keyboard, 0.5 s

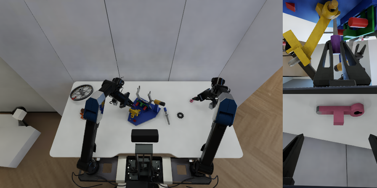R 406 886 595, -28 84 46, -85 0 -53, 96. L -65 858 501, 71 69 -15, 23 -3 97, 14. Camera 951, -1 82 57, 100 1 0

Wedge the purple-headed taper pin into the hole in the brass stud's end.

L> d2 f2 s1 x14
